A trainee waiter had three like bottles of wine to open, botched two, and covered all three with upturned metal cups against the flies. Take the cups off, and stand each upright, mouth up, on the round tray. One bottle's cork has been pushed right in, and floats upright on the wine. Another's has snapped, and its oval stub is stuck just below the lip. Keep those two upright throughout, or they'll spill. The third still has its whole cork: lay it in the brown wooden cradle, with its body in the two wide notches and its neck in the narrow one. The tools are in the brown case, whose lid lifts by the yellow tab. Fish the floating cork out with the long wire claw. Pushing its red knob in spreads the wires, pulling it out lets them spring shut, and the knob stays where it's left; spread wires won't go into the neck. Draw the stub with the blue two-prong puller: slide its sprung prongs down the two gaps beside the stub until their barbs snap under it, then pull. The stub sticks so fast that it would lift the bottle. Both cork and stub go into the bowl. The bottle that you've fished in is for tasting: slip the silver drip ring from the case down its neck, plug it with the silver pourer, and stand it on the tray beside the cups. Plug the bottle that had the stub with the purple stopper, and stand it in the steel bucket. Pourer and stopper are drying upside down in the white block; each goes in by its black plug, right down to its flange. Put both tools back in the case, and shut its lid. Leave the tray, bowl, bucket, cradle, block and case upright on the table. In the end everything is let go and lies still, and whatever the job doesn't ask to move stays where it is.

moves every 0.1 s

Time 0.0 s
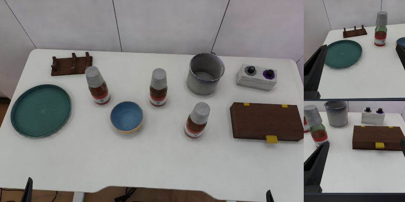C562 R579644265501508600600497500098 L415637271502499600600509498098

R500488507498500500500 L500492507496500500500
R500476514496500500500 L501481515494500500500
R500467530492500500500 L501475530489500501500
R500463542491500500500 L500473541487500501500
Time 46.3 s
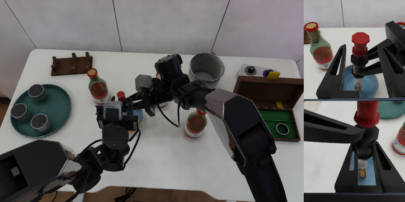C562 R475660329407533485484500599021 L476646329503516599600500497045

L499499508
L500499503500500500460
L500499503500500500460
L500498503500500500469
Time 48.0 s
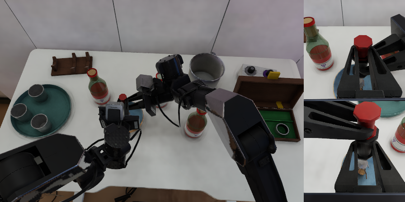C562 R476660330407534486485500599021 L476651331503515599600499497016

R499497498 L499504499
R499497498 L499504499
R499490498 L499497500
R499482498 L499489500
R499476499 L499483500
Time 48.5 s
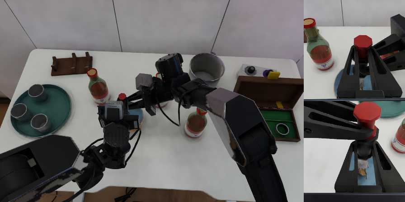C562 R476658329407534486485501599021 L476649331504516599600499497016

R499473500 L499481500
R499481500 L499480500
R499489500 L499480500
R499495500 L500478500
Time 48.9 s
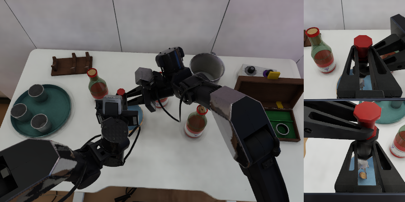C562 R475652329407533485484501599021 L476643331503517598600501497016

L500476501
R500502501 L500482501
R500504501 L500487501
R500504501 L500493501
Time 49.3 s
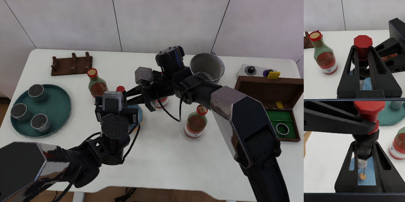C562 R475651329407533485484500599021 L476639331503518598600502496016

R500504501 L500494501
R500503501 L500494501
R500502501 L500494501
L500495501
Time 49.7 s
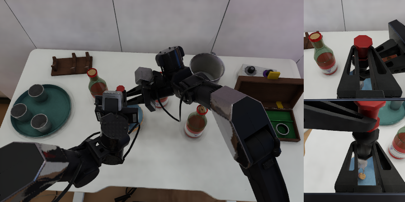C562 R475651329407533485484499599021 L476639331503518598600502496016

L500496501
L500497500
L500498500
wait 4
L500499500500500500531
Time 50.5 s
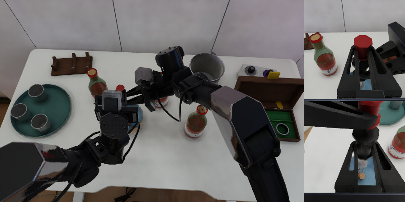C562 R475652329407533485484499599021 L476638331503517599600501497019

L500500500500500500531
L500501499500500500523
R504499505 L500505498499501502505
R504499505 L500505499
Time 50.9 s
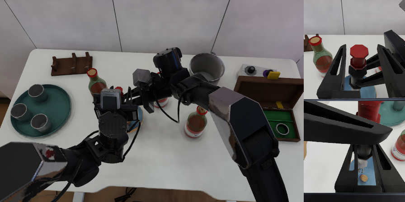C562 R474652328407533484483500599021 L476636332503515599600499497045

R503500504 L500505499
R502501502 L500504499
L498503484
L497502470
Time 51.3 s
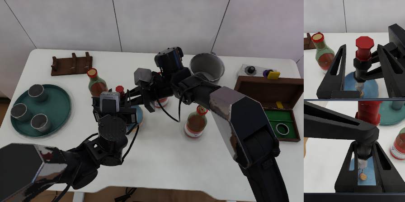C562 R475652328407533484483500599021 L475638328502516599600501498045

R506491500498502499490 L490507468497504502500
R512482500496505498490 L481511474496507503500
R526477500491511495490 L467524489492512507516
R538477499487515494490 L459535501489516510516
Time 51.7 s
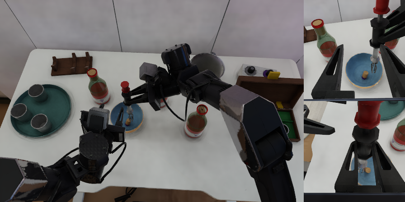C562 R481647329407536491494510599021 L468645320517525595598507480056

R553478498481521492490 L455539514490515509522
R562480498477525490490 L460538520490514506515
R567481498475528491490 L463541526491513504520
R567482499474531492490 L465543529492514503513
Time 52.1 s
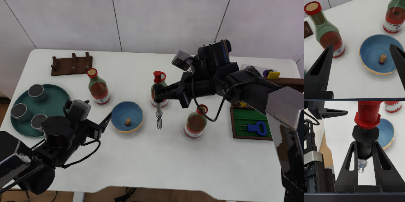C562 R505640329413548509532542585021 L456659327539537584588510454083

R568489499472533493490 L464547534493515500510
R568493499471534494490 L463550539494515498500
R568500500471536495490 L463550544497514495500
R567504501471537495490 L464551545499514493500
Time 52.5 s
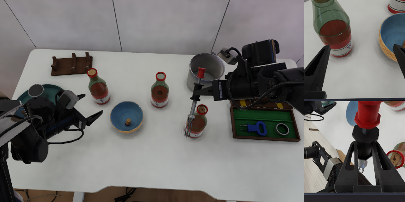C562 R532639329427563526568564534021 L446676341562539568573503432089

R566512502472538497490 L471542536500510494500
R565517504472538498490 L477532528501506495500
R563523504474538499490 L489515515502503497500
R561529505474537499490 L495505507
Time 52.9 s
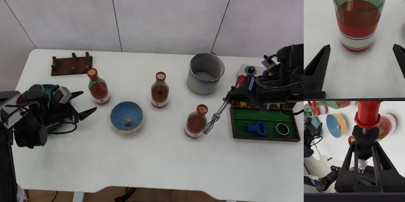C562 R557646330446577534570564469021 L439688350569535563568498426089

R558534506477535500490 L499500502
R557539507477534500490
R555539508480532500490
R554541508481530501490
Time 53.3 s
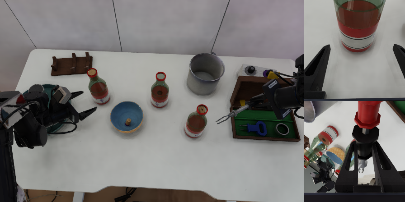C562 R580661332461587530543547423021 L439688350569535563568499426089

R553541509484528501490
R554542510485527500490
R552541510486525500490
R550540511488523501490
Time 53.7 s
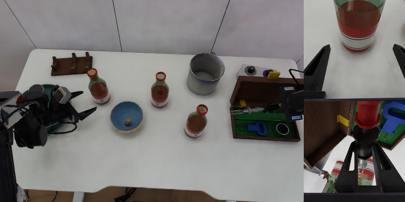C562 R600677336471592525510529405021 L439687350569535563568499426089

R539531509491516501490
R528523506494511500490
R514511504497506500490
R504502503
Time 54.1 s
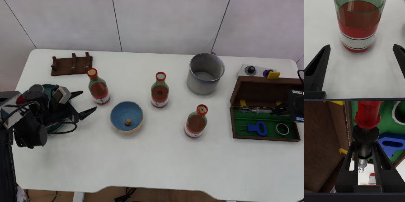C562 R610686337473594521497521402021 L439687350569535563568499426089

hold
hold
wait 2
R500511502501499500490 L507503509
R499522504501499501490 L515506518
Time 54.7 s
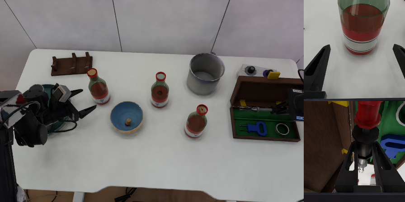C562 R611687339474594523497523403021 L439687353569534564568500427089

R499527503 L521508520
R498527501 L523509516
R498516501 L520507514
R498506500 L518506513
